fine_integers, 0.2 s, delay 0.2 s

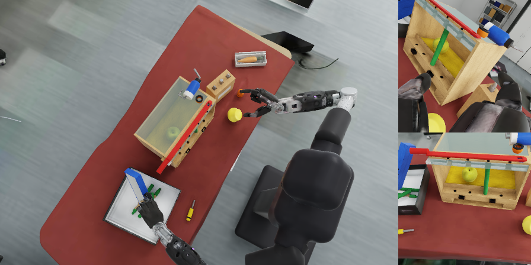R 329 -264 205, 86 49 -17, 51 -73 46, 85, tips 20 -15 139, 25 93 144, 4 36 87, -12 31 84, -31 30 83. L 528 247 161, 57 -54 -62, 39 -49 78, 13, tips 14 25 139, 12 62 144, 15 37 84, 30 31 80, 47 27 75. Camera 324 192 1409, 10 -21 -97, -91 -42 0
32890,-26369,20543,-20969,-11522,-20074,8463,2000,-1522,13900,2516,9299,14415,425,3598,8744,-1215,3086,8427,-3072,3024,8252,52781,24716,16053,21351,8204,4824,1311,1372,2514,13905,1230,6237,14389,1455,3701,8401,2966,3074,7992,4661,2686,7492

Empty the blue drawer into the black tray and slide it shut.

32890,-26369,20543,-20959,-11543,-20077,8781,2000,-1513,13902,2512,9278,14422,425,3598,8744,-1215,3086,8427,-3072,3024,8252,53480,28744,16635,16784,10772,3685,0,1373,2526,13903,1225,6172,14368,1455,3701,8401,2966,3074,7992,4661,2686,7492
